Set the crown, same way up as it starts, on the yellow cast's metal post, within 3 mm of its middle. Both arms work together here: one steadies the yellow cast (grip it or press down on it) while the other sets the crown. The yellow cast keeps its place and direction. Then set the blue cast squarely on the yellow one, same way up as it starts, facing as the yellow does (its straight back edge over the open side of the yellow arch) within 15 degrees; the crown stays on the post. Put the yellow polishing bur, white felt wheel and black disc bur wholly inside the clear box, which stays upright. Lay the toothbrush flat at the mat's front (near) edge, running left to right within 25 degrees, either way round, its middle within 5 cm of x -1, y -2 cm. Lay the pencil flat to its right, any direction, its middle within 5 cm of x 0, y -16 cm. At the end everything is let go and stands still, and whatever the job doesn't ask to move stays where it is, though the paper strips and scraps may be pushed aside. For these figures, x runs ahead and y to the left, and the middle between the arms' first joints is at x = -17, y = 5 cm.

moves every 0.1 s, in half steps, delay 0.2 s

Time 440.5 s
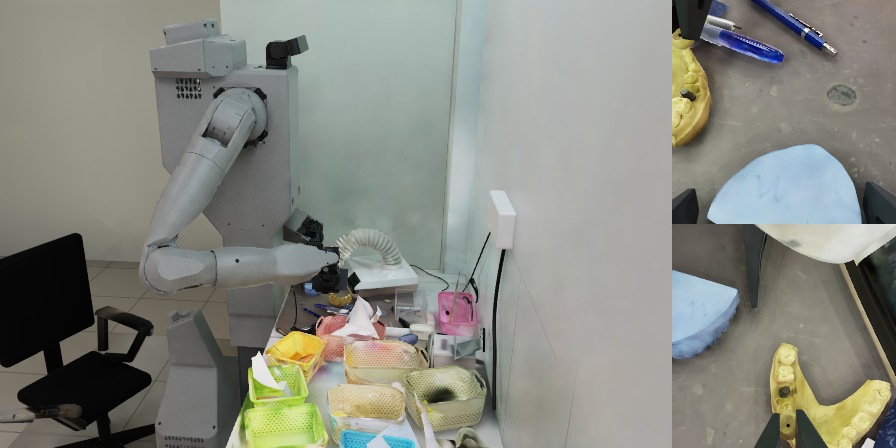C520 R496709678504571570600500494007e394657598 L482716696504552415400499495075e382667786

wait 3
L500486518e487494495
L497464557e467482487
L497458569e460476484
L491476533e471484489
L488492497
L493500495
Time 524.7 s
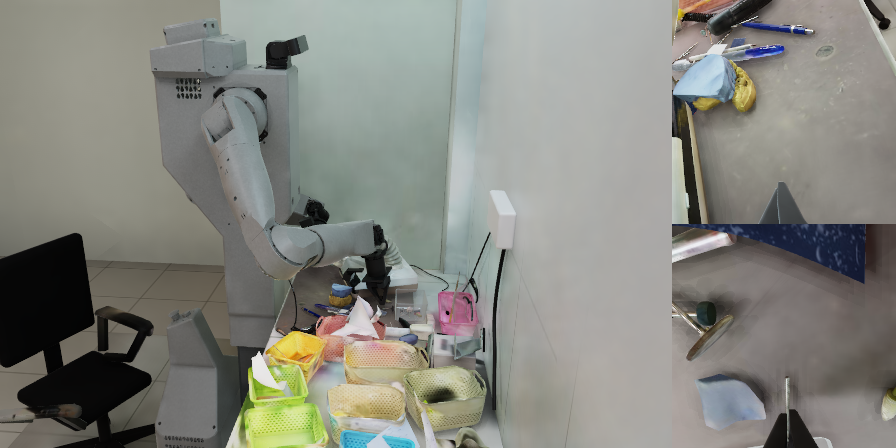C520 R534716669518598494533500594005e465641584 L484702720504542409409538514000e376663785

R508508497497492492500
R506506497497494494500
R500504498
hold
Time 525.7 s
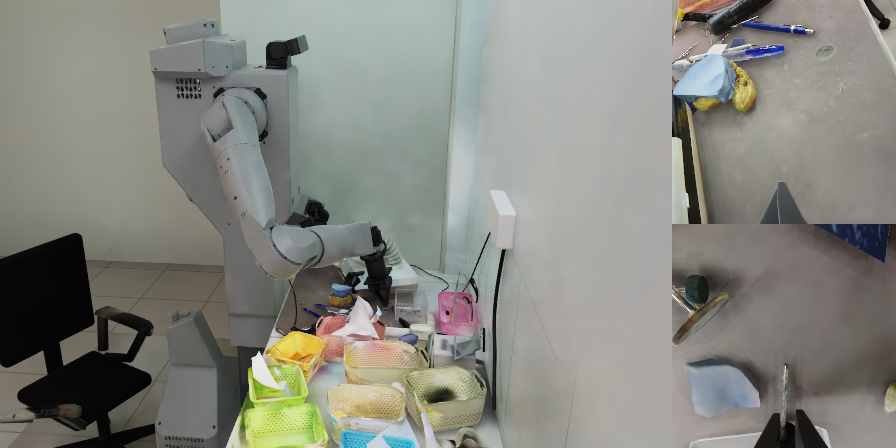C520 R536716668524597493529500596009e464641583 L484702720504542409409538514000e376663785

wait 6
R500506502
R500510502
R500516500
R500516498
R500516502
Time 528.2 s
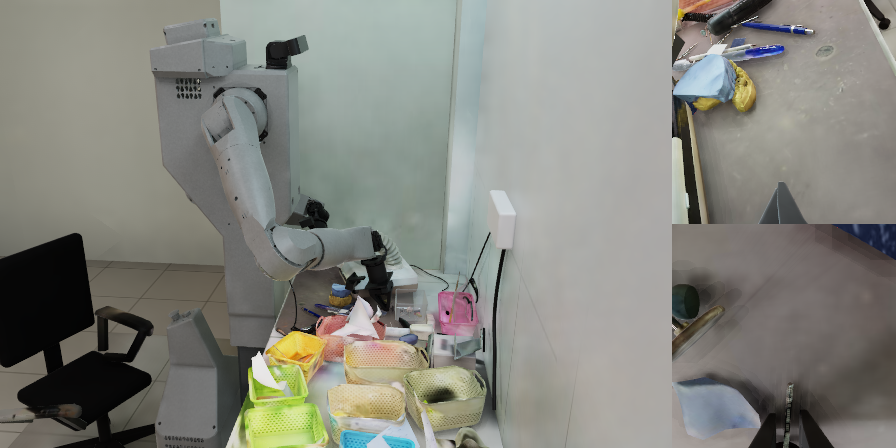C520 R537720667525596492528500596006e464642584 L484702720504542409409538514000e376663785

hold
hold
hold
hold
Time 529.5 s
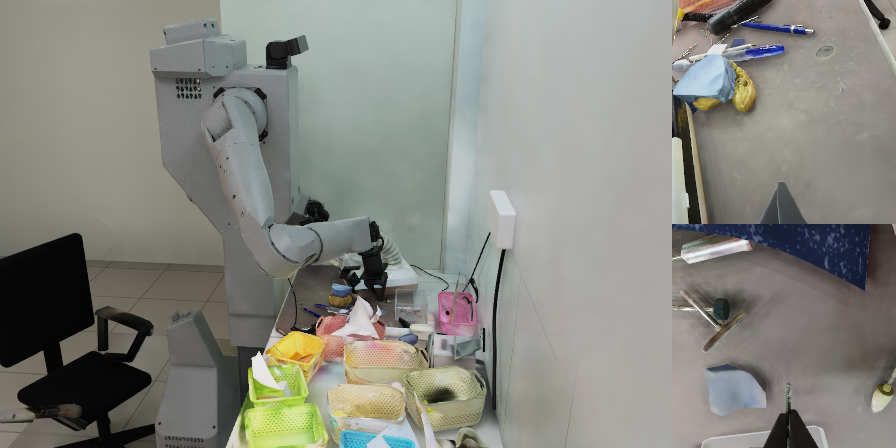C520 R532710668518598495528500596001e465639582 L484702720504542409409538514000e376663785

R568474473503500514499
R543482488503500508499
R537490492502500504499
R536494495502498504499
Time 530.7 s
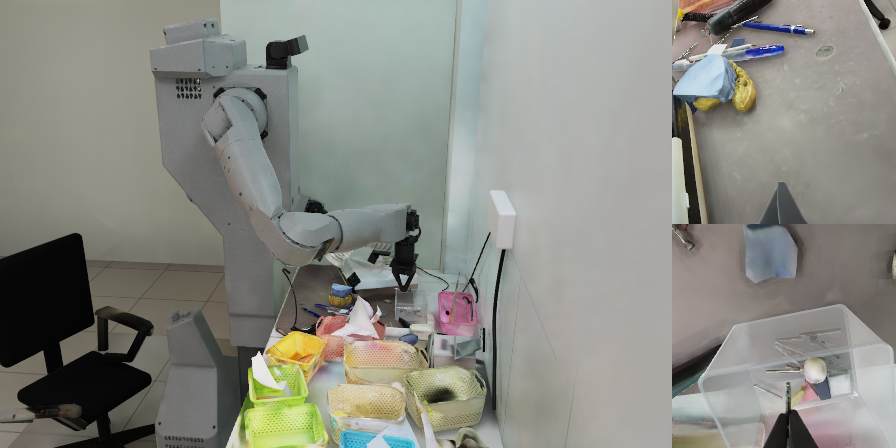C520 R548700660500600499528501596001e474633582 L484702720504542409409538514000e376663785

R518494500e516486500
R512494503e512488499
R510490499
R506494499
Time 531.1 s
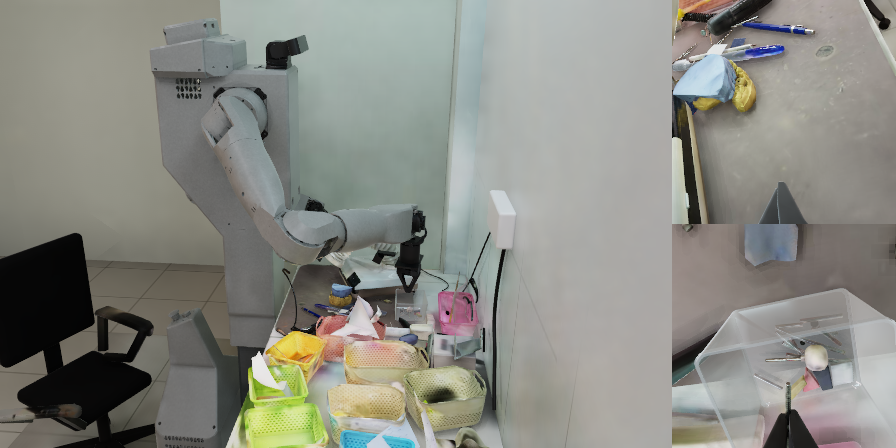C520 R551700659499600499528501596001e476632583 L484702720504542409409538514000e376663785

R504496500
R502496500
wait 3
R504522502
R506538501502500498499
R504536500
R494536499
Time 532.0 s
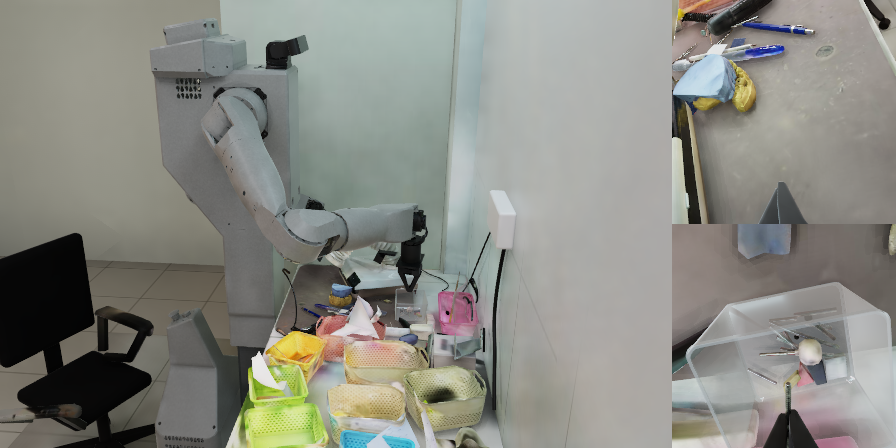C520 R553701660500600500528499596001e477632583 L484702720504542409409538514000e376663785

R496534500
R498530500
R496526500
R496524500
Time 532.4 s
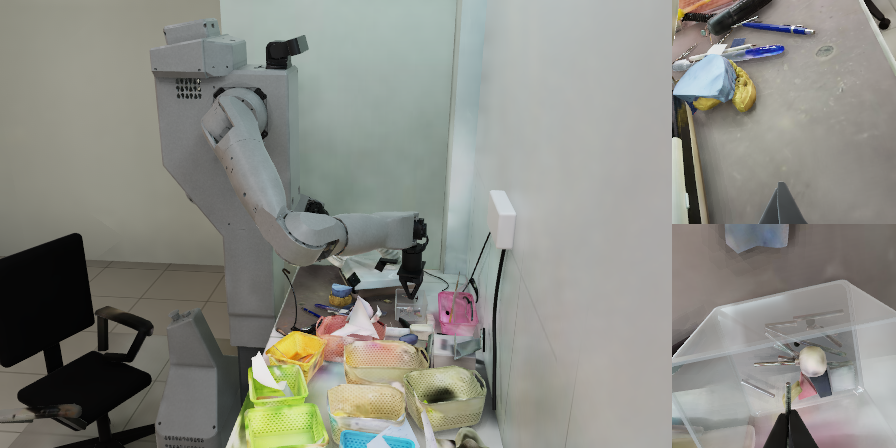C520 R554707659501600501529499596001e476634584 L484702720504542409409538514000e376663785

R496516500
R496516500
R496518500
R496522500
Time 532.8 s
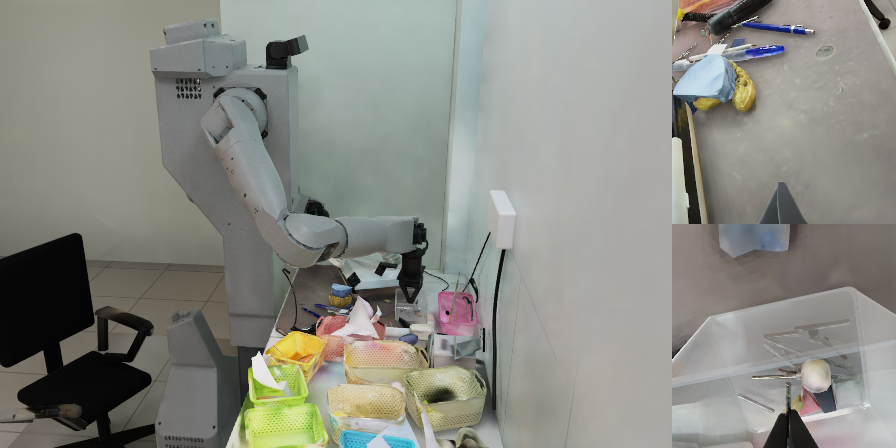C520 R553710659501600501529499596001e476635585 L484702720504542409409538514000e376663785

R494518501
R496512500500498502514
R498506500500498500513
R498504498498500500511
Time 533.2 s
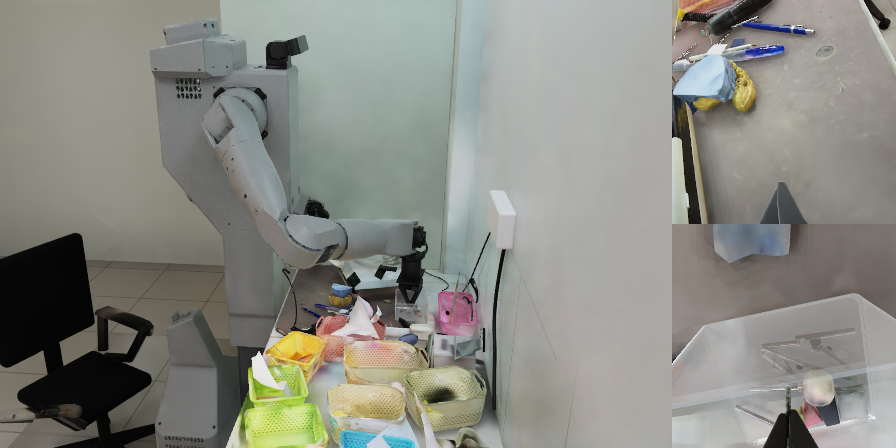C520 R553712660501600501529499596002e476636585 L485702720504542409409538514000e376663785

R498504498
R498504500
hold
hold
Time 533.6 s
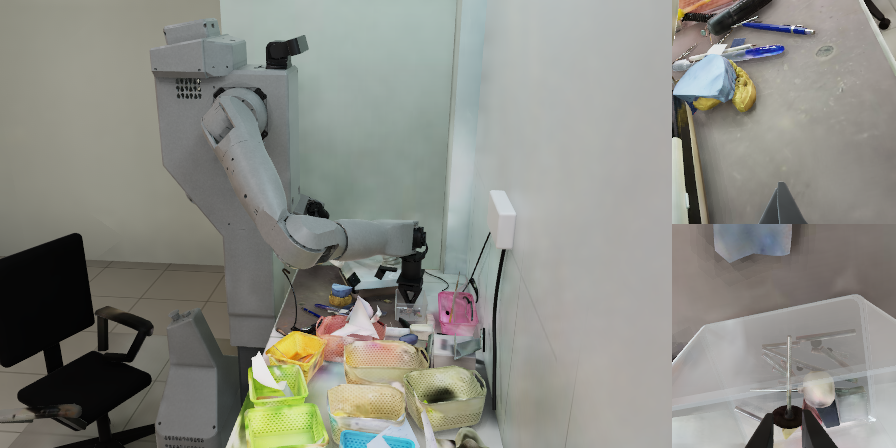C520 R553712660501600501528499596013e476636586 L485702720504542409409538514000e376663785

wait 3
R500476500
R500452500
R491436509504494496500
R491426511505490487500
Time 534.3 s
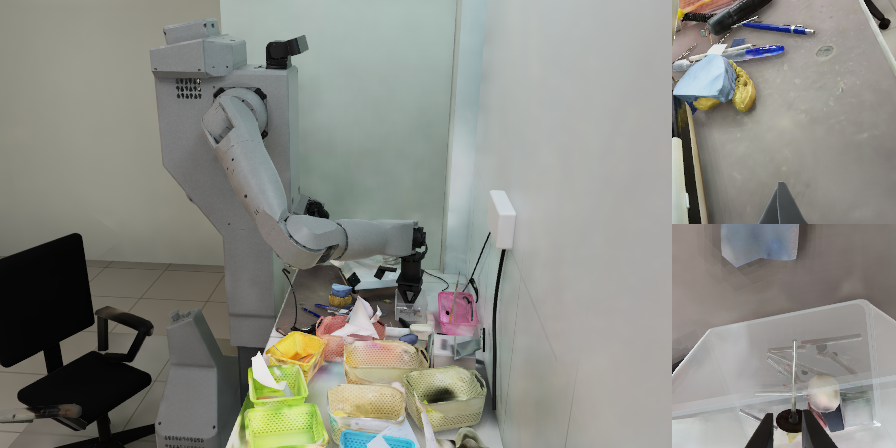C520 R552712660499600500528501596013e476636585 L485702720504542409409538514000e376663785

R477448514508484481500
R464476520510480477500
R454494523510478477505
R448506523508476479505
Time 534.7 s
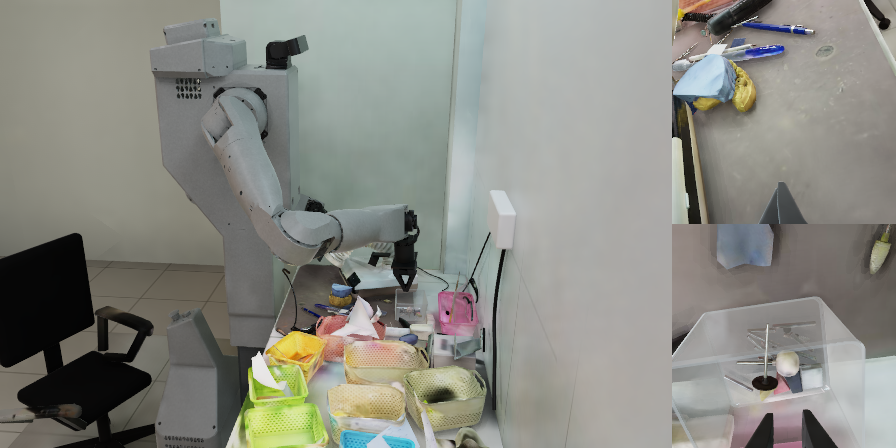C520 R550700664510599505519493598013e473632581 L485702720504542409409538514000e376663785

R452510523508476479505
R458510524510476479500
R466516521510476479500
R470522519508478479500
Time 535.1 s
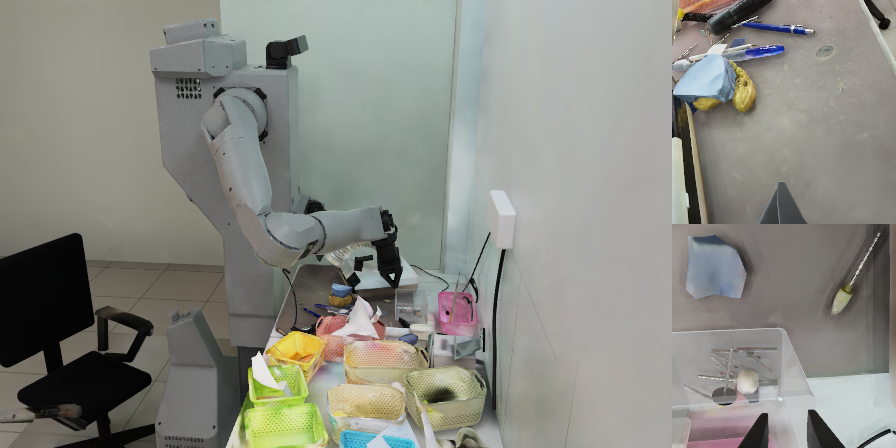C520 R542701670525596514500485599018e464631576 L485702720504542409409538514000e376663785

R479516510505486487500e471508493
R485514510503490492500e478508496
R489514513505490489500
R491512513505490489500
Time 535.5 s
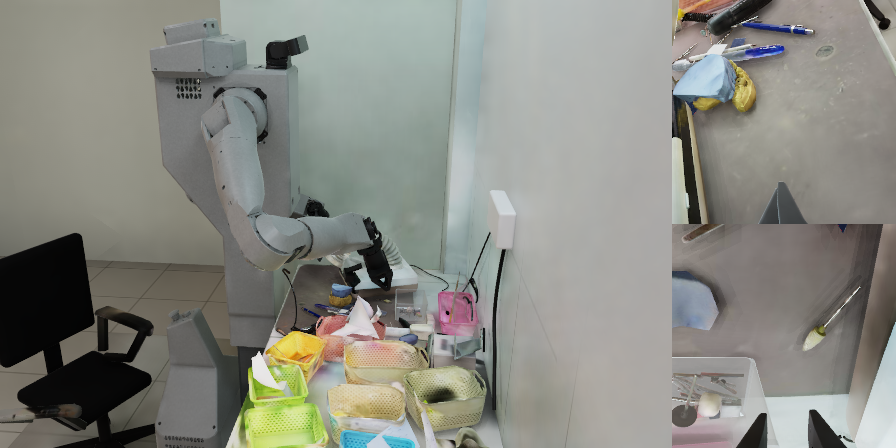C520 R537705673534591523485481597019e458632574 L485702720504542409409538514000e376663785

R491510509505492491500
R490510505504494496500
R494508503502494496500
R496508504503494494500
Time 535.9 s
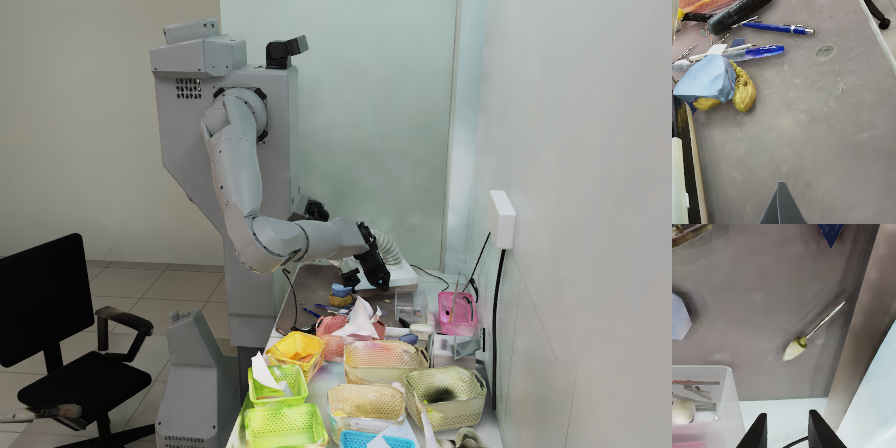C520 R536707676538588528477480595019e456633574 L485702720504542409409538514000e376663785

R495510507503492494500
R492510503502494496500
R496506498
hold
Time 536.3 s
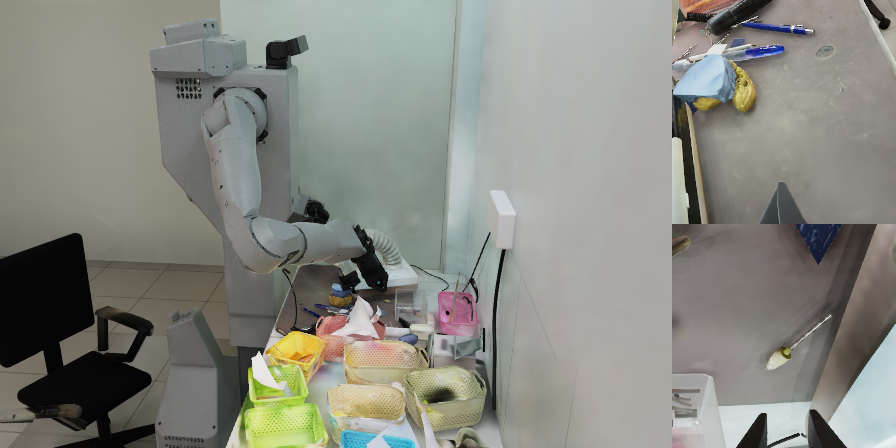C520 R534708678540586532471479593019e454633573 L485702720504542409409538514000e376663785

R502498496
R502498496
R504498498
R502498500
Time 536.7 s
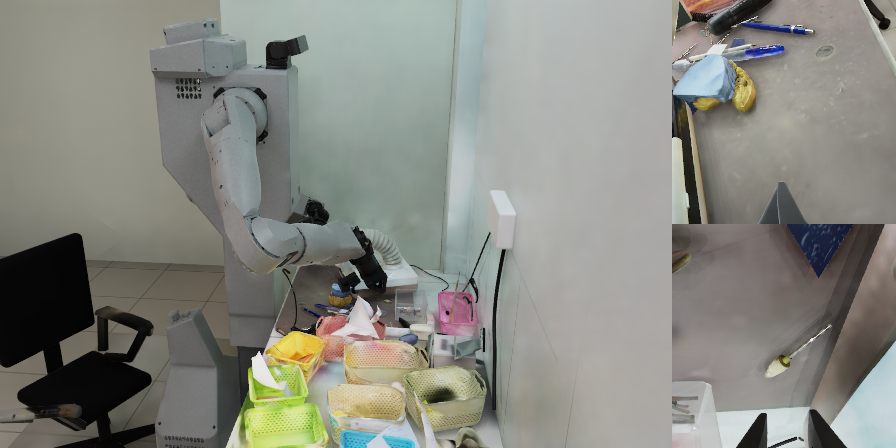C520 R534709678540586533470479593019e454633573 L485702720504542409409538514000e376663785

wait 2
R508508501500500500506
R515516505500500500506
R517520504
R511516511
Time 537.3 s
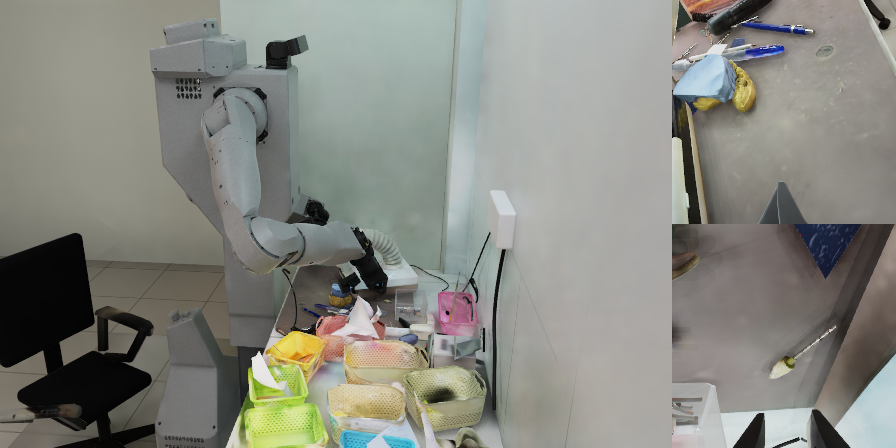C520 R535710677540586532471479593022e454633573 L485702720504542409409538514000e376663785

R505512510
R503510508
R507512505
R507514507
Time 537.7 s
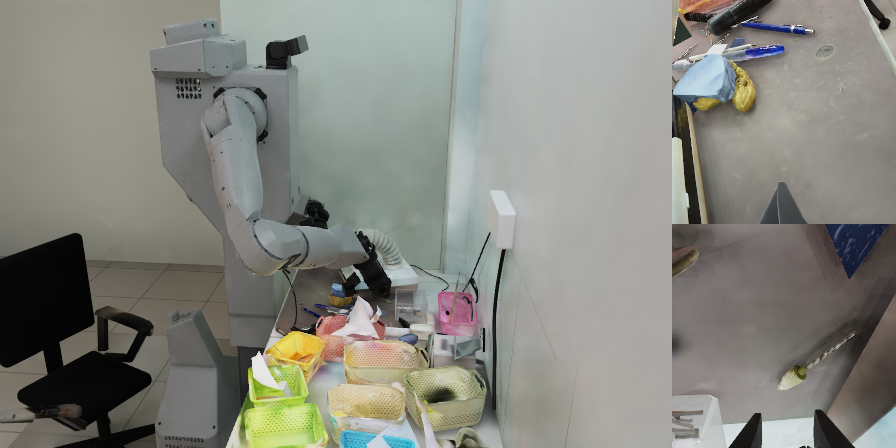C520 R537713678540586532471479593023e456635575 L485702720504542409409538514000e376663785

R503512510
R501506508
R498502504
hold
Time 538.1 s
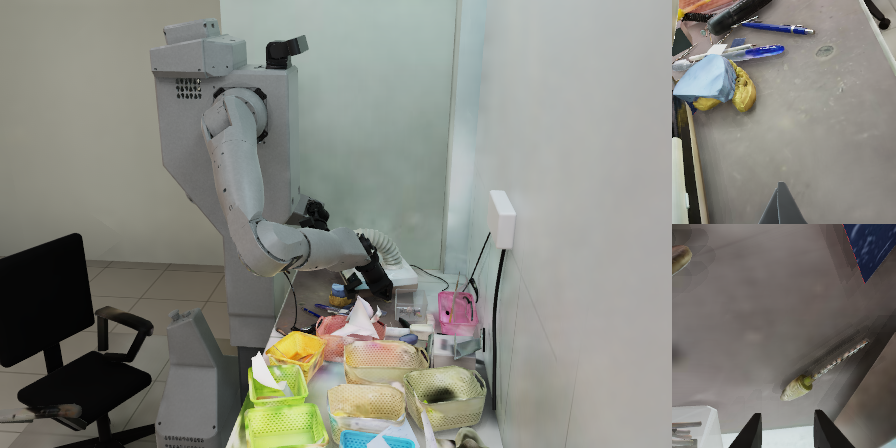C520 R538715678540586532471479593023e456636576 L485702720504542409409538514000e376663785

hold
R501506506
R503510508
R503510508
R501512508
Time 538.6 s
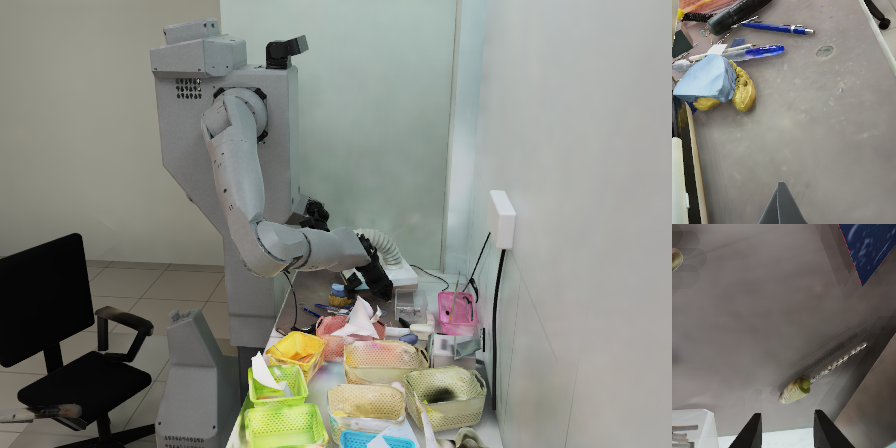C520 R538716679540586532471479593023e457636576 L485702720504542409409538514000e376663785

R500514504
R500514502
R498514502
R498514502
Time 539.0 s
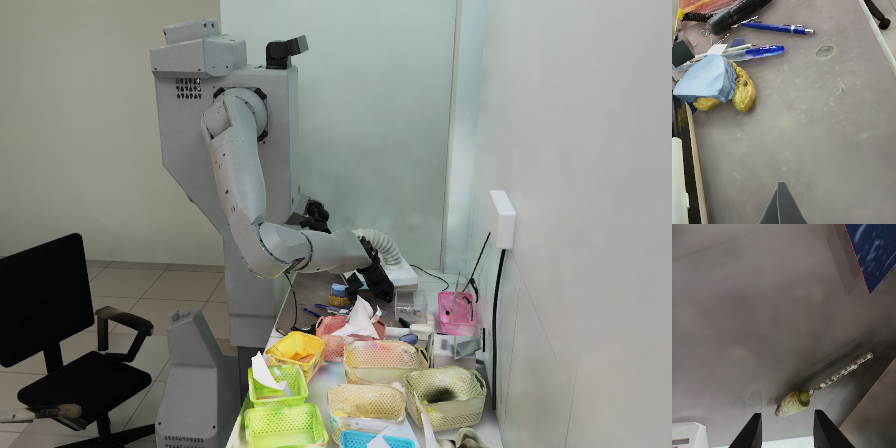C520 R539718680541586532471479593023e457638578 L485702720504542409409538514000e376663785

R496514502
R494510503
R500500500
hold
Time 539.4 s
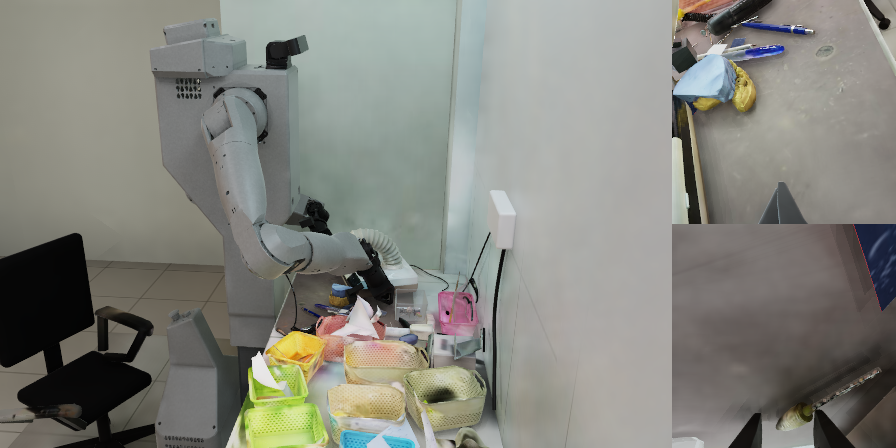C520 R540719680541585532470479593023e458638578 L485702720504542409409538514000e376663785

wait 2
R502502500500500500495
R502504498498500502495
R502504498498500502478
R500504496498500502481
R499506494498502502491
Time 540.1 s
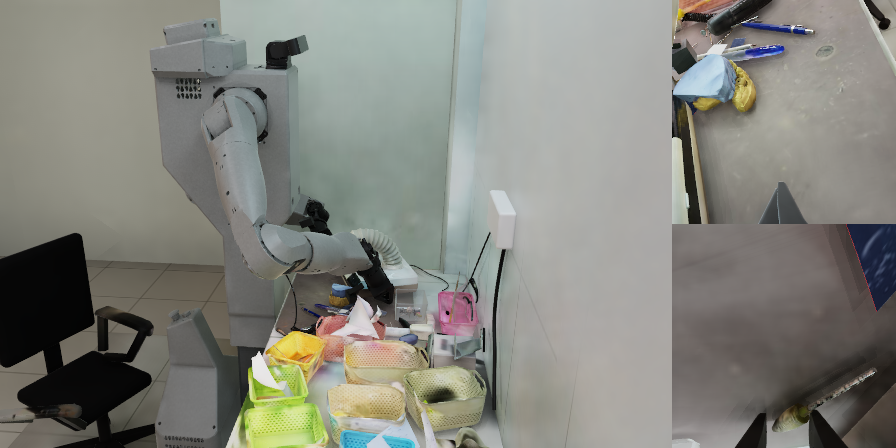C520 R540719681540586532470479593014e458638578 L485702720504542409409538514000e376663785

R498504496500500502491
R498504496500500500491
R500504496
hold
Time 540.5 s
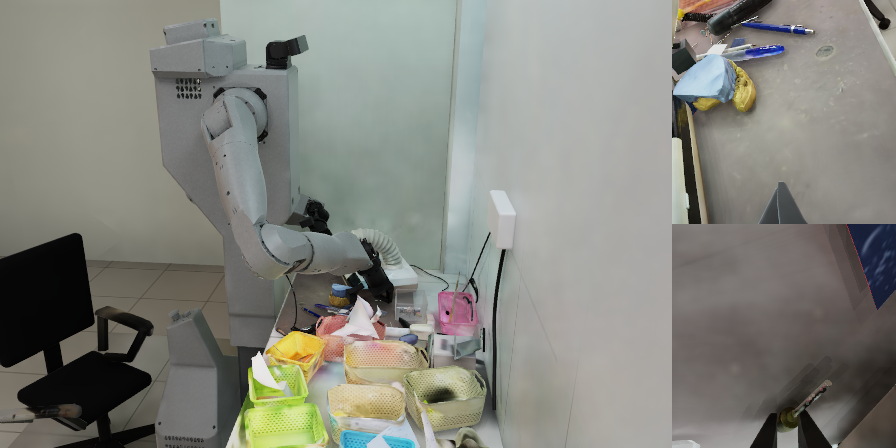C520 R540719681540586532471479593010e458638578 L485702720504542409409538514000e376663785

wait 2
R495482494
R493464493
R493442493498502502491
R499430492496504504491
R523420490491510511491
R537418488486516519491
R550430477484518522491
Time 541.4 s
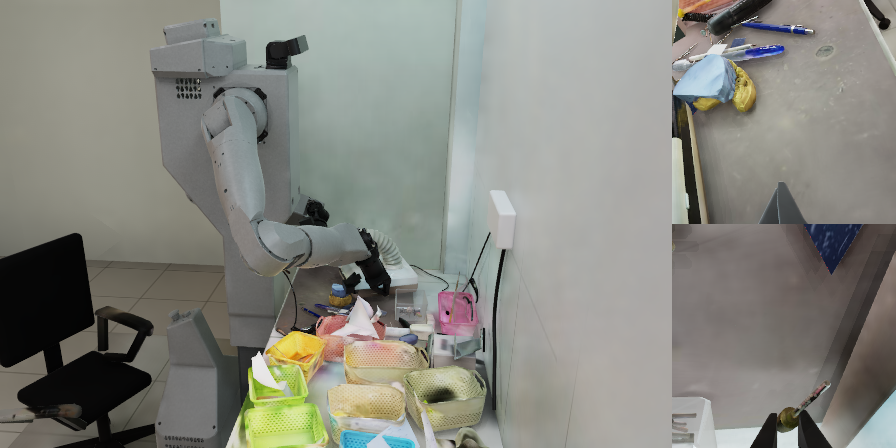C520 R537711678536589528475480595010e459635577 L485702720504542409409538514000e376663785

R556446472486518521491
R536472478493512511491
R535486470493510511491
R530496461489510515492
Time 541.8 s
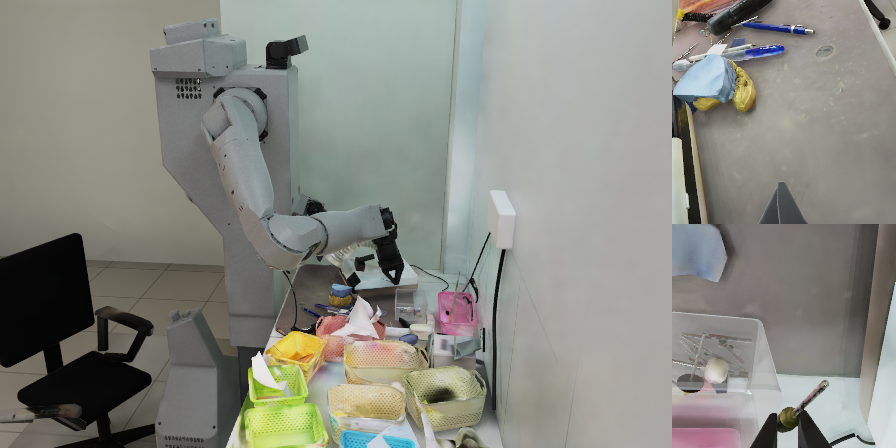C520 R545700673524596514489488599009e467633579 L485702720504542409409538514000e376663785

R538496454489512515491
R537490466493510509492
R528492477495506507492
R522494482497506506492
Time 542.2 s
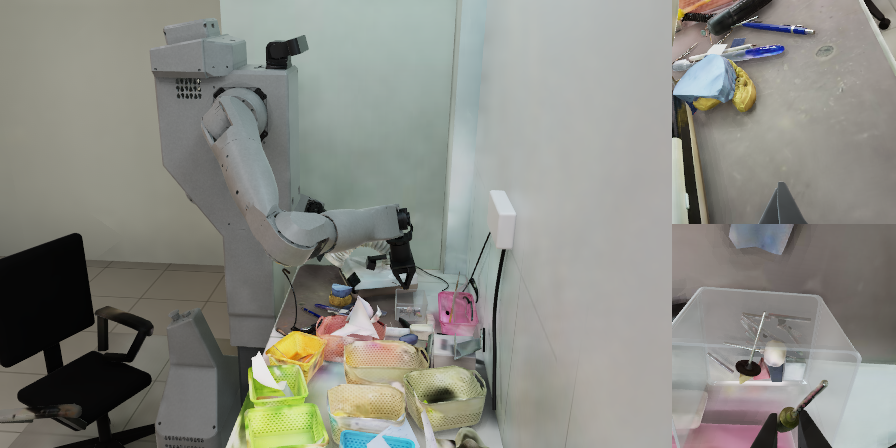C520 R551700664514599505498495600009e471632580 L485702720504542409409538514000e376663785

R517496486496504504492
R515496487496504502492e518480498
R509496493e516478496
R513490491500502502492
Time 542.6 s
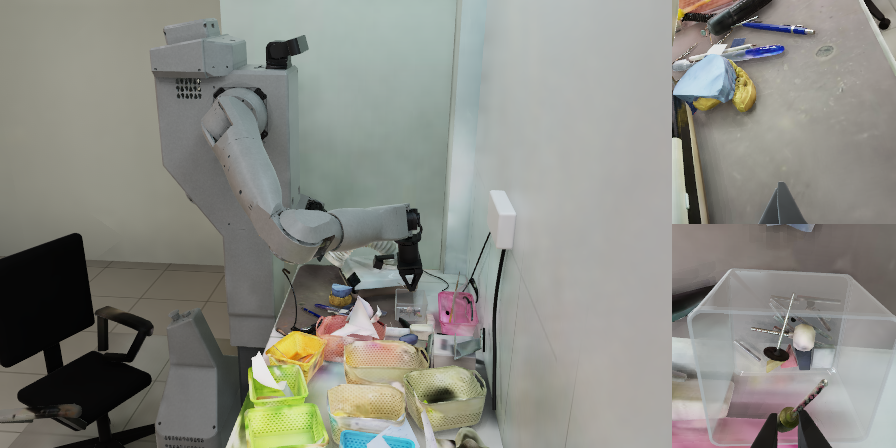C520 R554700660510599502502498600009e474631581 L485702720504542409409538514000e376663785

R515490488500504502492
R513496487498504502492
R513496489496502502492
R508494495
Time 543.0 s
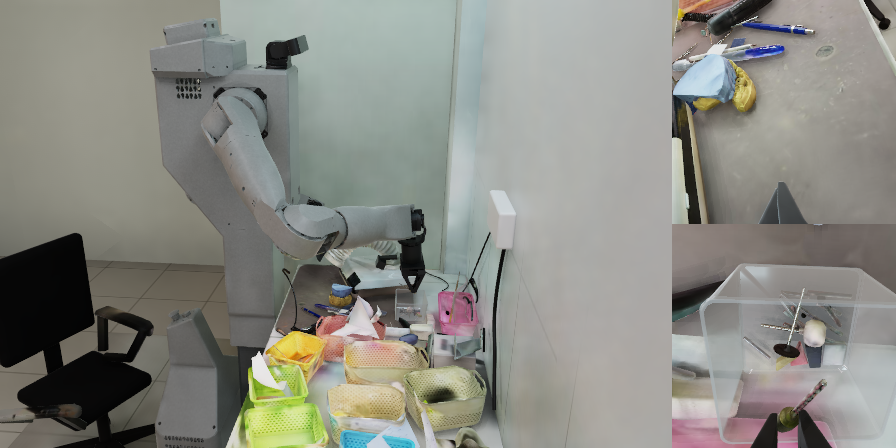C520 R555700658508600501504499600009e477628581 L485702720504542409409538514000e376663785

R506494503e508490497
R502496504e506490497
R502494504
R500494502
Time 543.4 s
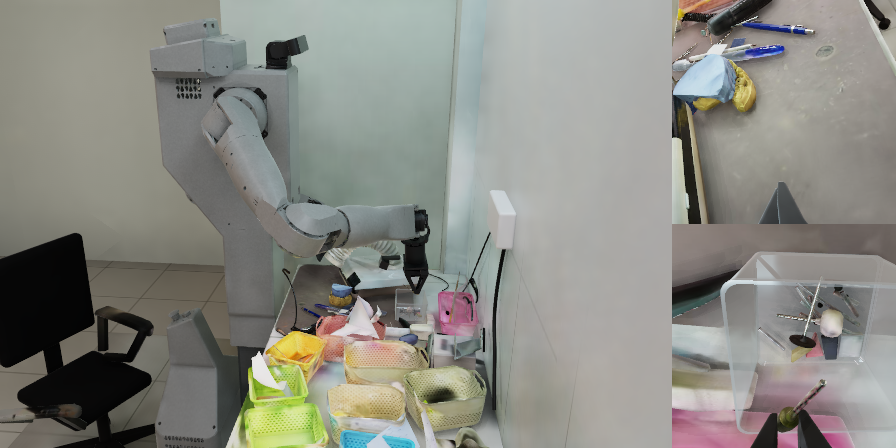C520 R557700656506600499504501600009e478628581 L485702720504542409409538514000e376663785

R500494502
hold
hold
hold
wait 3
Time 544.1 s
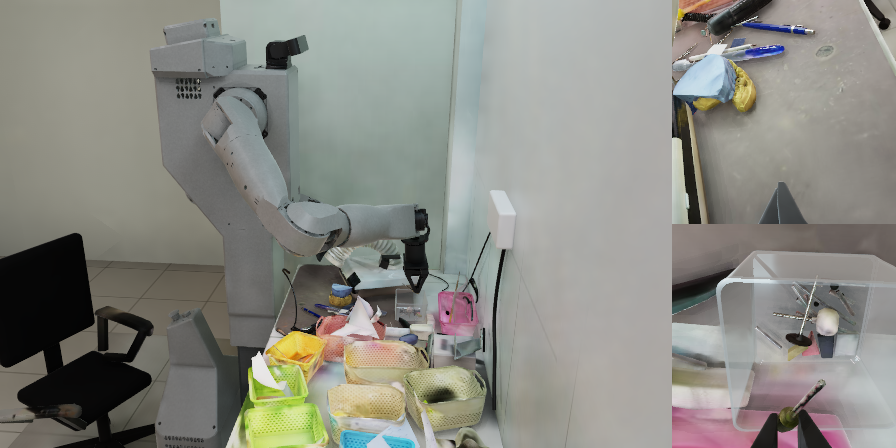C520 R557699657507600499504501600009e478627581 L485702720504542409409538514000e376663785

hold
R498524500
R496542498
R493540495
R488544497
R494538501
R498532500
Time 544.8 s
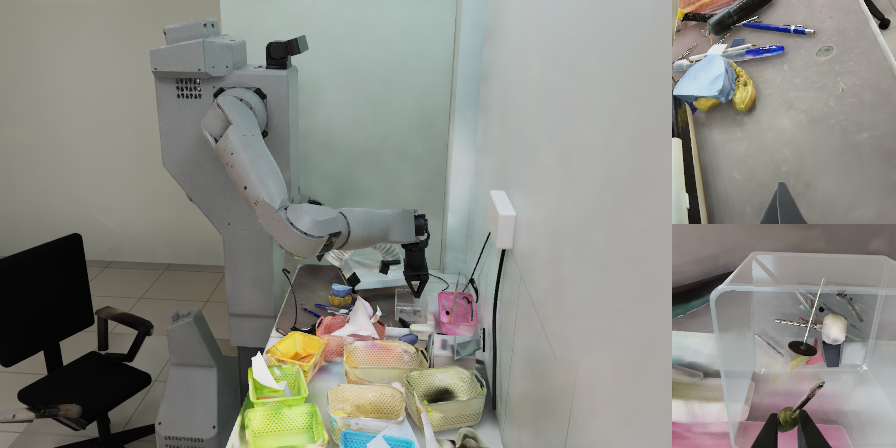C520 R557704656507600500504500600009e478628581 L485702720504542409409538514000e376663785

R496528500e506498501
R496524498e506494499
R500514496
R510506497
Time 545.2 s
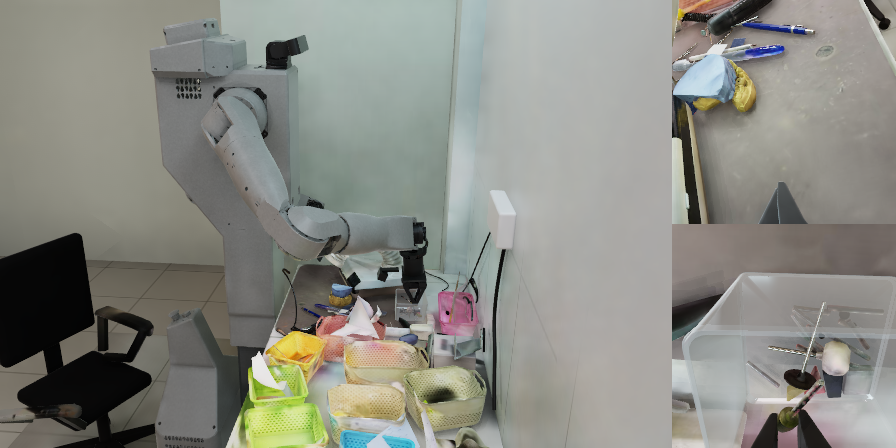C520 R555710657506600500504500600009e478630582 L485702720504542409409538514000e376663785

R508510499
R504516500
R500516500
R500510500500500500514e506494499
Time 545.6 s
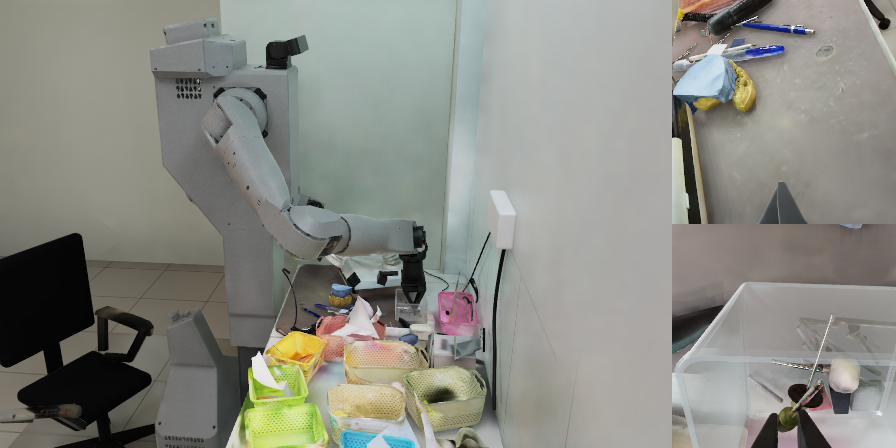C520 R556712656507600500504500600009e478629582 L485702720504542409409538514000e376663785

R498508500500500500510e504492498
R500504496500500500508
R504498496
R504498496
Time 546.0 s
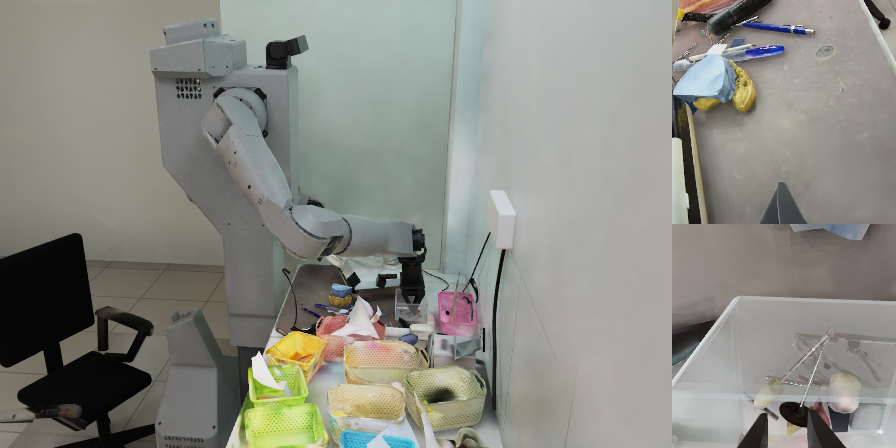C520 R555714657506600500504500600018e479629583 L485702720504542409409538514000e376663785

hold
hold
hold
hold
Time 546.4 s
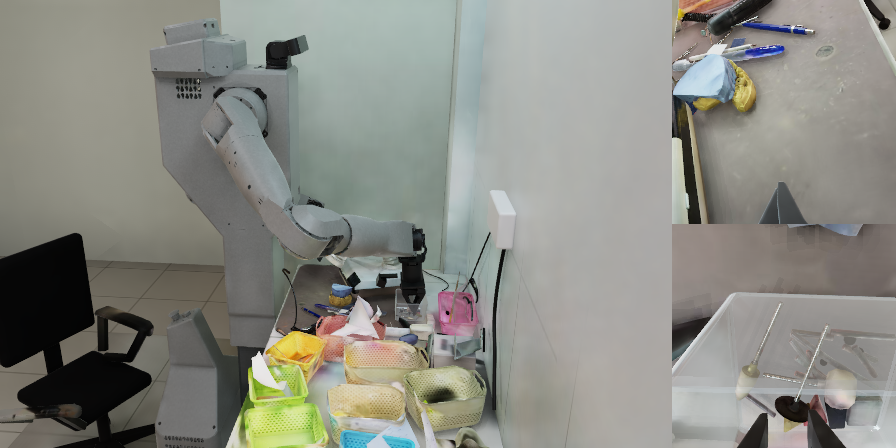C520 R556714657506600501504499600018e479629582 L485702720504542409409538514000e376663785

hold
R500472500
R500444500
R480428500502506504500
R461430496505514508500
R435462492505520512500
R425488489505522514500
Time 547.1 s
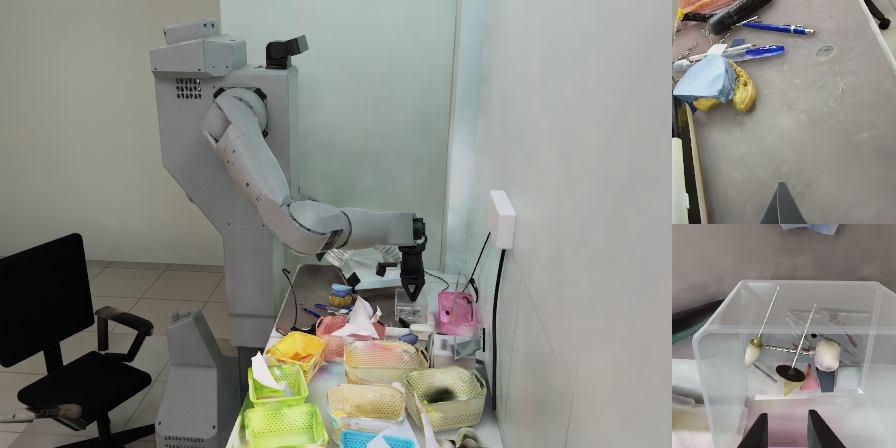C520 R554704658504600501508498600018e478626580 L485702720504542409409538514000e376663785

R425504491504520516500
R423510493506520516500
R423510493505520514500
R419512494506520516500
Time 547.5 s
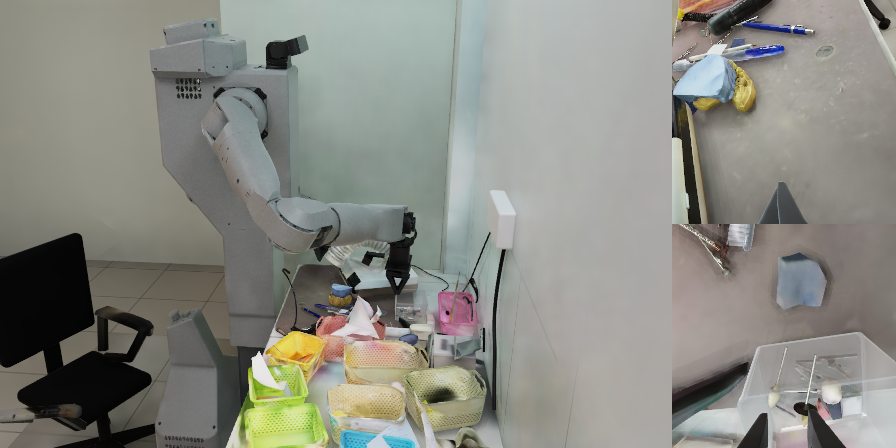C520 R542700656497600505523496597018e472623575 L485702720504542409409538514000e376663785

R419514492506520516500
R417516492505520514500
R415516494506520516500
R415516494506520516500
